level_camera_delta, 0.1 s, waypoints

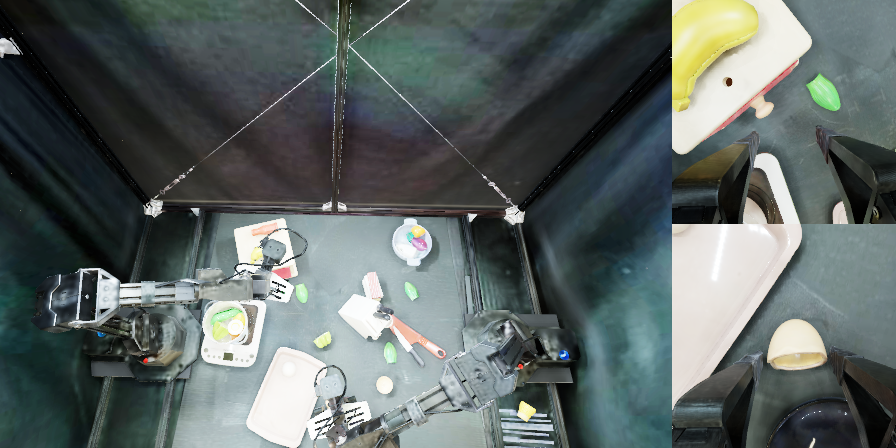R 23 1113 15, -11 91 41, 96 -1 28, 51. L -144 1007 311, 16 92 37, 93 -1 -38, 45. Camera 1135, 2 90 44, 100 -2 0

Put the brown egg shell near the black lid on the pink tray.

R500502501500501500482 L554564512503441497499
